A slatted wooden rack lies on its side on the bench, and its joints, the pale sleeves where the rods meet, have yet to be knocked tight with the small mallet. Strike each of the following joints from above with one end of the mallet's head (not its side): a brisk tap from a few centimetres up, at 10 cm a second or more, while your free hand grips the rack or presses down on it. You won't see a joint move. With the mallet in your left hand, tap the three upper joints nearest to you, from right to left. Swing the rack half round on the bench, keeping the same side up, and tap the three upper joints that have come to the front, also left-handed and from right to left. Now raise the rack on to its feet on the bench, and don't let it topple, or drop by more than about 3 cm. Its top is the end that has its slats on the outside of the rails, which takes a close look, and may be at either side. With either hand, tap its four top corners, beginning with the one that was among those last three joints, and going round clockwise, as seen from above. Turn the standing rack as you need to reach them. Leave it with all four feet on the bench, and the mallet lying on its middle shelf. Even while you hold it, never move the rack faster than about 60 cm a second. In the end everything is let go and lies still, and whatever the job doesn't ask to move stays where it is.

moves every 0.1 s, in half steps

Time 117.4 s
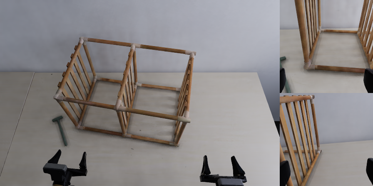C559 R572701303500511599599510499100 L428715310509527596600499491100

R499482510490500505460 L501510510492498497460
R496464520481498508460 L500520522486498495460
R493446533473498513460 L501526532481496494460
R492438539471498515478 L499524536481494492480
R491444549470498519490 L495524537483492492492
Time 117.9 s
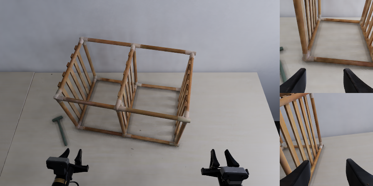C559 R571693308497526596599515499045 L428721314508539592600497492047

R489448555470498519500 L493526537485490491500
R486452560470498521500 L492526539487490491500
R482454564470498521500 L490526539489490491500
R478454564472498523500 L485528538489488493500
R474456565472496521500 L481530538489486493500
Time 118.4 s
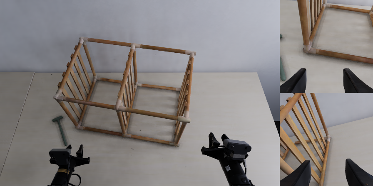C559 R568683320491545589595530495044 L427728319504550587600493499046

R474458565474496519500 L473532539491482495500
R470460565476496518500 L468530539491480495500
R466462565476496520500 L458528542494476497500
R464464566478496522500 L450528543494474499500
R462466566478496520500 L442528546496470500500
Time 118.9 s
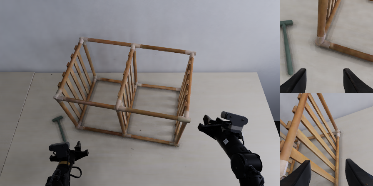C559 R563675333482558579591540492044 L421737325494559581599491515046

R460468564478496520500 L436528546498468504500
R456472564476496518500 L430528547501468506500
R454476563476498518500 L426528547501468508500
R468482541483498512500 L447514535503478506500
R469492535483498510500 L453514531503480508500
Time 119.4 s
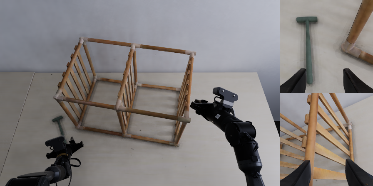C559 R555671346474568569587548486044 L410744331477562575594495533046

R469494533485498507500 L456518526503482508500
R467494535485500509500 L454522526503482508500
R476496526489500507500 L464512523503486508500
R482502522490500503500 L472510521505490506500
R486506519494498503500 L478510518504492504500
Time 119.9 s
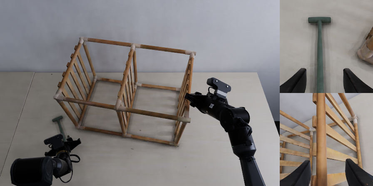C559 R550671352470572562585550482044 L404749334468562572591499541046

R488506519494500503500 L479512516504494504500
R488506517 L483510516504494504500
R488502517 L485508515504494502500
R487502515498500500500 L485508515504496502500
R490502517498500500500 L485508515504496502500
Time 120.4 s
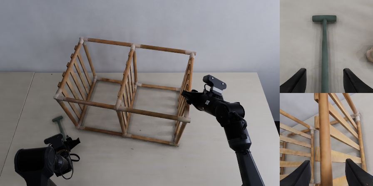C559 R547673355469574560584551480044 L401752335465561571590501543046

R493502515 L487506515504496502500
R497500510 L491500513
R501498506 L493498511
R500496504 L495496509
R502496504 L495496509
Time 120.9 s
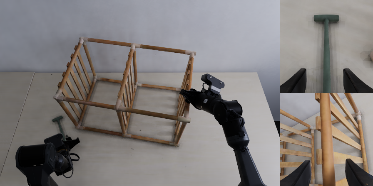C559 R546674356469574559583551480044 L401753336464561571590501544046

R502494504 L495496509
R502496502 L495496509
L497496506
L498498504
hold
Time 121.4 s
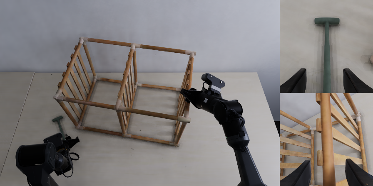C559 R547673356469574560584551480044 L400753337464560571589501545046

hold
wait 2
R493508513 L497516510500498500490
R486518525500498500500 L492534519500498500490
R483526536 L487544531500498500495
R484530540 L481544538
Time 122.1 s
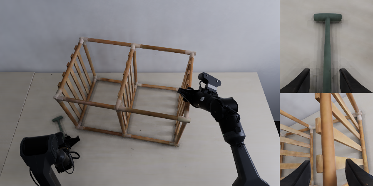C559 R545677359469575558584550480044 L398758340463560570589501546037

R491516529504500502486 L488528527502500500488
R496504516504500502486 L493512513502500500488
R499498508504500502492 L500502502500500500493
R498498504
R498498504
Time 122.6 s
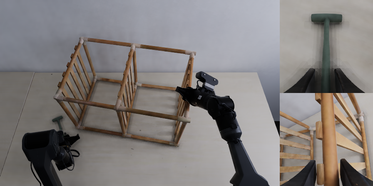C559 R544679362469575559584550480030 L397761343463560571589500546025

R498498502
R498500502502498500470 L500502498498500500476
R498502500502498500470 L500502498498500500476
R498500500502500500477 L500502498498500500490
R498500500500498500477 L500502498498500500490
R500500500500500500477 L500502498500500500490
L500472500
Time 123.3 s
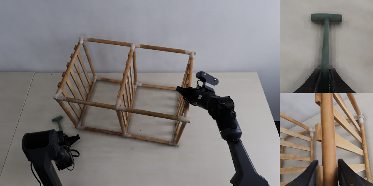C559 R544679362469574559584550481023 L397760343463560571589500546012

L500444500
L502420502506500499490
L504410502512498501490
L510410501520498498490
L516412499524498496490
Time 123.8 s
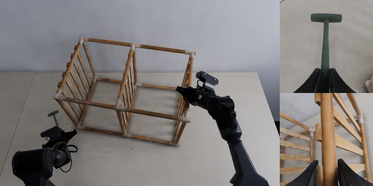C559 R544679362469574559584550481023 L398745345463555575588496547012

L522412498530498495490
L524412496533498493490
L525412492537498490490
L525408492541498488490
L525404490543498488490
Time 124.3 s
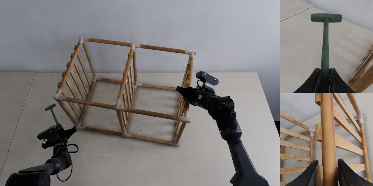C559 R544679362469574559584550481023 L403731345465542584587482546012

L523402488545498488490
L523402484547500486490
L524402480547502486490
L524404476549504483490
L524404474549504483490
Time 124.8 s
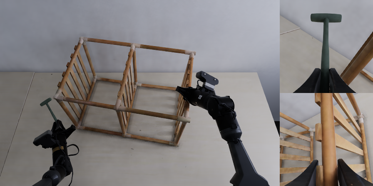C559 R544679362469574559584550481023 L408714343468520593584461537012

L525404472547506484490
L525404472547508484490
L527408469545510484490
L531410469545514484490
L541414470541520484490
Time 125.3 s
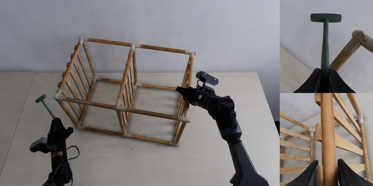C559 R544679362469574559584550481023 L415696339476495597579440516011

L548416471539524484490
L562424478533530487490
L571432483527534487490
L579440487521538488490
L585446490517540488490
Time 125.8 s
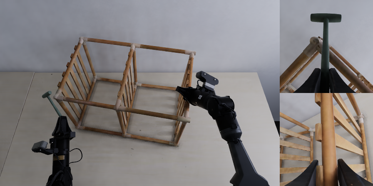C559 R544679362469574559584550481023 L428684337494480598572431490011

L592458493511542489490
L594464493507542489490
L594470491505542489490
L594472491503542490490
L593474489501542490490
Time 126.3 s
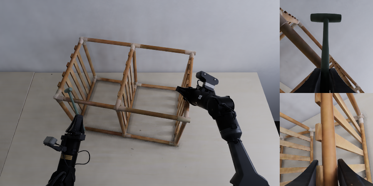C559 R544679362469574559584550481023 L446679336519478596560426470011

L595476489497542490490
L595478487495542490490
L595480487495540490490
L595480485495538490490
L595482485493538491490
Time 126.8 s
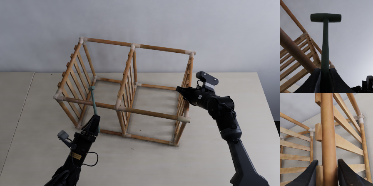C559 R544679362469574559584550481023 L464675332543479588544420460011

L595482483491538491490
L595480481491536491490
L594480477489536491490
L592480477489534491490
L590480475489534491490
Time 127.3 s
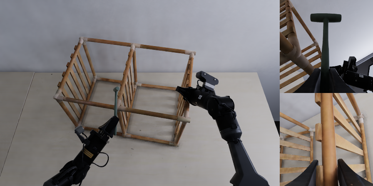C559 R544679362469574559584550481023 L483673329561484577528413460011

L590480473489532489490
L588478472489532489490
L588478470489532489490
L587478468487530489490
L587478464487530489490
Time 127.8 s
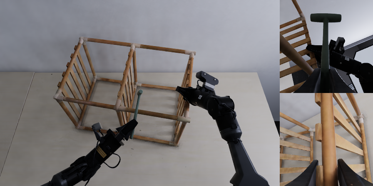C559 R544679362469574559584550481023 L500670323575487565514407465012

L587478464487530489490
L585478462487528489490
L584476458485528489490
L582476456485528489490
L576478459487526491490
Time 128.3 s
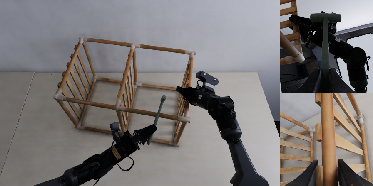C559 R544679362469574559584550481023 L515666316584488553502403475012

L555484469491518493490
L546486472493516495490
L540486474495514494490
L538486474495512494490
L534486477497512494490
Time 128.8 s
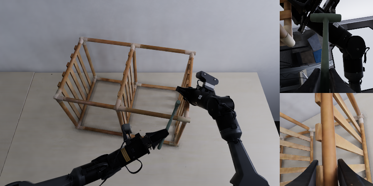C559 R544679362469574559584550481023 L525664310589489544496402482012

L528488479498510496490
L523488484498508496490
L521488484500508496490
L521488484500508496490
L521488484500508496490
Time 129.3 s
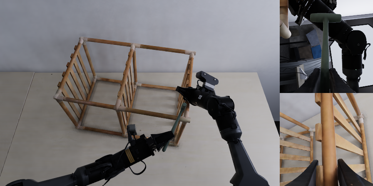C559 R544679362469574559584550481023 L529664307591489541494401487012

L519488484500506496490
L513490487
L509492491
L505492493
L504490496
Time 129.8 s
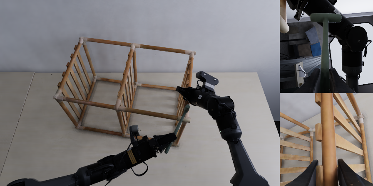C559 R544679362469574559584550481023 L531663306591489539493401488012

L504490496
L504490496
L502492496
L502494498
L500494498
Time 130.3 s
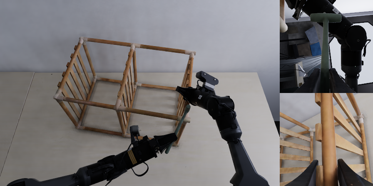C559 R544679362469574559584550481023 L531663306591489539493401487012

L500494500
L500496500
hold
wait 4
L508524501489500507490
L514546503477500514490
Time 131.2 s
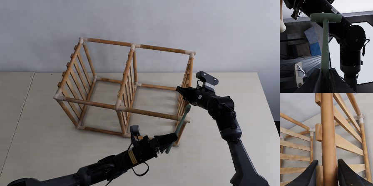C559 R544679362469574559584550481023 L532663305592489539493401488012

L516572504464500521490
L515590509456498524490
L504540504479500510490
L498482496506500495490
L484452496523498488490
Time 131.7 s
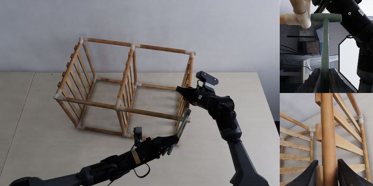C559 R544679362469574559584550481023 L533670306592500540500400499011

L472430497533494483490
L446444503525488488490
L425470511512480495490
L411496518500476500490
L406510521494474503490
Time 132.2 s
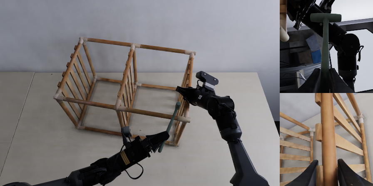C559 R544679362469574559584550481023 L523661307587488547495401485011

L406514521494476503490
L406514521494474505490
L408508521496474502490
L408504521498474502490
L407504519498474502490
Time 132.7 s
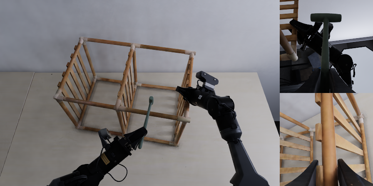C559 R544679362469574559584550481023 L505660311578488562497401485011

L407504519498474502490
L407506519498474504490
L405508519498474502490
L407508517498474502490
L407508517498474502490
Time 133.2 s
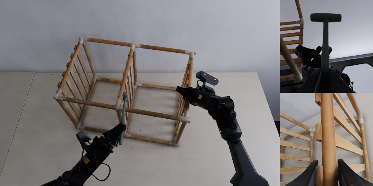C559 R544679362469574559584550481023 L488659315566488574500401484011

L437508512498482502490
L464510505498490502490
L488512501
L494512499
L496536500484500500490
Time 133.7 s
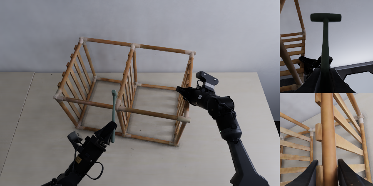C559 R544679362469574559584550481023 L482660317560488579501401484011

L496564502470500499490
L499586506460500498490
L503594508456502498490
L506538497482504500490
L507482489510506503490
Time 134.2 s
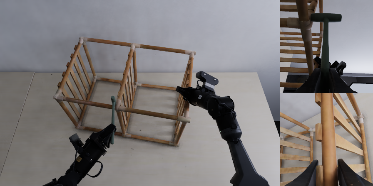C559 R544679362469574559584550481023 L481669318559501581499400502011

L497448492526500504490
L486430499537496505490
L461442518530482501490
L441462530520474500490
L425482537510468497490
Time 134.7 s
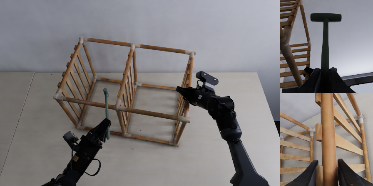C559 R544679362469574559584550481023 L475661322551489585503401486011

L419494538504466496490
L419504534502464498490
L417510532500464500490
L414510530498462500490
L414506528498462500490
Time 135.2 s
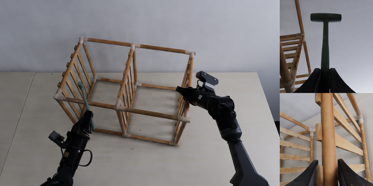C559 R544679362469574559584550481023 L459661330527487595505401485011

L420502526498464502490
L428500521498468502490
L441496518498474502490
L463494510500484500490
L471492507500488498490
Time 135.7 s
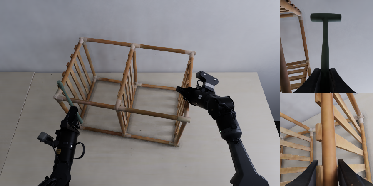C559 R544679362469574559584550481023 L446661334508487599509401487011

L474494506500490498490
L474494506500490500490
L476494506500490500490
L480494506500492500490
L482496506500492500490
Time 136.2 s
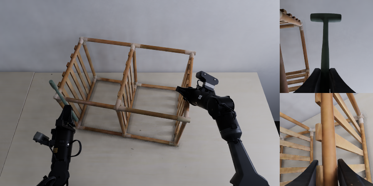C559 R544679362469574559584550481023 L442660335501487599510401487011

L482498506500492500490
L485498507500492500490
L491500507
L499500506
L502500504
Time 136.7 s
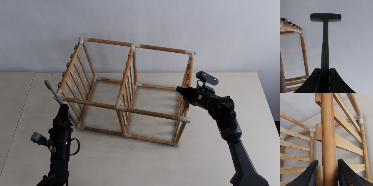C559 R544679362469574559584550481023 L439659336496486599510401487012

L504500504
L504502504
L504502504
L504502504
hold
hold
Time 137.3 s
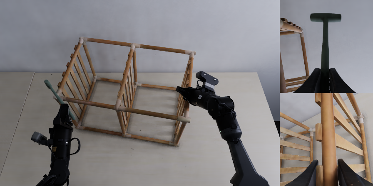C559 R544679362469574559584550481023 L439659336496487599510401487012

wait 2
L500530502489500489490
L500558504478500480490
L497582506469500471490
L497596508465498467490
L502544502485500489490
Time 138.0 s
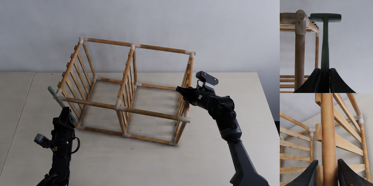C559 R544679362469574559584550481023 L438668337493500600496400500012

L506488495507502509490
R500482500 L513452493522506522490
R500464498 L521430492531510527490
R506466499499496492490 L539428488532518521490
R514472501500492484490 L557434485529526513490
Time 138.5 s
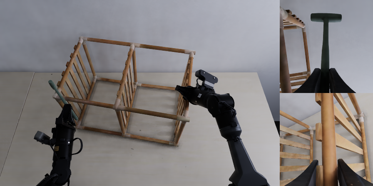C559 R543678362469576557585549481023 L442660337500487599508401487011

R520476502504484476490 L570444479525534508490
R525478506505476471490 L578452477523538506490
R525478508507470471490 L582458472520540504490
R519470512512464473490 L584460470518540504490
R513468513514460475490 L583462466517540506490
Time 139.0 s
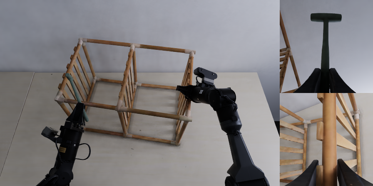C559 R546679363470581550590541487023 L457651333525474593506404471011

R507468511518454476490 L583464464515540507490
R501468510520450474490 L581466462513540509490
R499468510522448474490 L581468460513538509490
R497468512525448472490 L579468460513536511490
R495466514529448469490 L579466460513534511490
